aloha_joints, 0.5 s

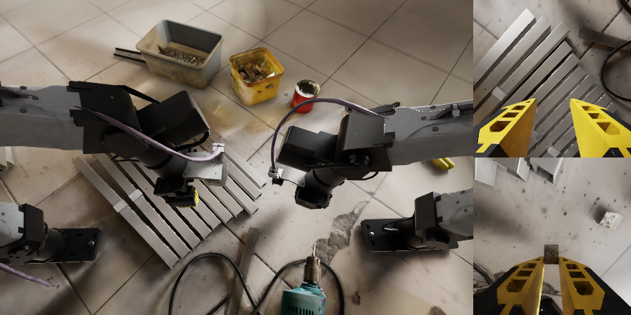R joints 69 87 48 -48 2 2, 94 -171 37, 5 4 -100, 92 -40 3, 18. L joints -68 91 61 -44 11 25, 100 80 85, -7 -32 -94, -100 7 5, 47. Camera -86 0 547, 49 -2 -87, -3 -100 1
[-1.179, 1.595, 1.073, -0.774, 0.195, 0.429, 0.50, 1.198, 1.511, 0.836, -0.841, 0.036, 0.039, 0.19]

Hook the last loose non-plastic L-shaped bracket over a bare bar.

[-1.192, 1.712, 1.210, -0.741, 0.315, 0.702, 0.52, 1.214, 1.547, 0.802, -0.824, 0.011, 0.032, 0.46]
